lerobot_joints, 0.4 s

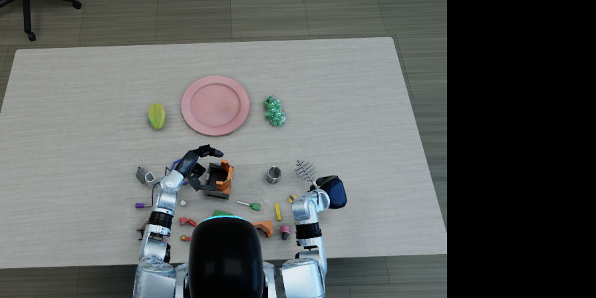R joints -26 -24 -3 -8 -23 79 -16, 276 -282 67, 62 35 -70, 48 -88 -1, 6, tips -50 77 117, -46 89 124, -62 41 42. L joints -37 15 -6 18 4 13 -23, 315 21 130, -24 -94 -26, 97 -24 -2, 94, tips 13 30 132, 16 140 130, 45 43 58. Camera -10 0 1082, 38 0 -92, -4 -100 -1
{"right_j1.pos": -26.1, "right_j2.pos": -23.8, "right_j3.pos": -2.7, "right_j4.pos": -7.6, "right_j5.pos": -23.0, "right_j6.pos": 78.8, "right_j7.pos": -16.0, "right_grip.pos": 6, "right_thumb_x.pos": -50.4, "right_thumb_y.pos": 76.9, "right_thumb_z.pos": 116.5, "right_index_x.pos": -46.5, "right_index_y.pos": 88.5, "right_index_z.pos": 124.0, "right_middle_x.pos": -62.2, "right_middle_y.pos": 40.8, "right_middle_z.pos": 41.8, "left_j1.pos": -37.2, "left_j2.pos": 14.8, "left_j3.pos": -5.8, "left_j4.pos": 18.2, "left_j5.pos": 4.0, "left_j6.pos": 12.5, "left_j7.pos": -23.4, "left_grip.pos": 100, "left_thumb_x.pos": 13.4, "left_thumb_y.pos": 29.9, "left_thumb_z.pos": 132.0, "left_index_x.pos": 16.3, "left_index_y.pos": 139.6, "left_index_z.pos": 129.5, "left_middle_x.pos": 45.4, "left_middle_y.pos": 42.9, "left_middle_z.pos": 58.2}

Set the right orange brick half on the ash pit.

{"right_j1.pos": -26.1, "right_j2.pos": -23.8, "right_j3.pos": -2.7, "right_j4.pos": -7.6, "right_j5.pos": -23.0, "right_j6.pos": 78.8, "right_j7.pos": -16.0, "right_grip.pos": 0, "right_thumb_x.pos": -50.4, "right_thumb_y.pos": 76.9, "right_thumb_z.pos": 116.5, "right_index_x.pos": -46.5, "right_index_y.pos": 88.6, "right_index_z.pos": 124.0, "right_middle_x.pos": -62.2, "right_middle_y.pos": 40.8, "right_middle_z.pos": 41.8, "left_j1.pos": -37.2, "left_j2.pos": 11.0, "left_j3.pos": -8.2, "left_j4.pos": 18.6, "left_j5.pos": 6.0, "left_j6.pos": 12.8, "left_j7.pos": -19.7, "left_grip.pos": 97, "left_thumb_x.pos": 13.4, "left_thumb_y.pos": 29.9, "left_thumb_z.pos": 132.0, "left_index_x.pos": 16.3, "left_index_y.pos": 139.6, "left_index_z.pos": 129.5, "left_middle_x.pos": 45.4, "left_middle_y.pos": 42.9, "left_middle_z.pos": 58.2}
